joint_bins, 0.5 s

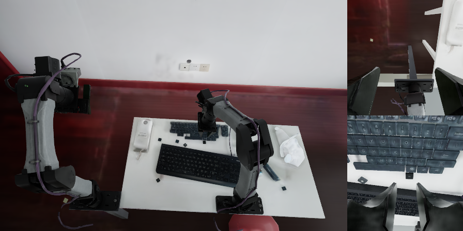R joints 22 111 80 -53 0 21, 317 -170 53, 9 3 -100, 2 -100 -3, 31. L joints 10 86 109 -88 5 9, 272 350 312, 45 -1 -89, -1 -100 1, 87. Camera -135 -7 988, 51 -1 -86, 3 -100 2

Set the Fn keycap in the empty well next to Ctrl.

128 128 128 128 128 128 89 128 128 128 128 128 128 255
